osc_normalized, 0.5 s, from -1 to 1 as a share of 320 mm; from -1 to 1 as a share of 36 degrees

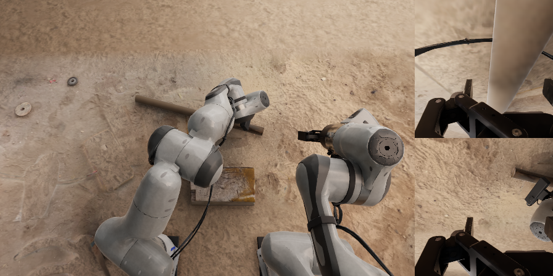R 349 -315 405, 48 -1 -87, 2 100 0, 87. L 614 17 33, 18 59 -79, -96 30 1, 88. Camera 0 10 1162, 41 3 -91, 1 -100 -3

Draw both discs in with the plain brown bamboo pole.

[0.000, 0.000, 0.000, 0.000, 0.000, 0.000, -1.00, 0.003, 0.007, -0.042, 0.000, 0.000, 0.000, -1.00]
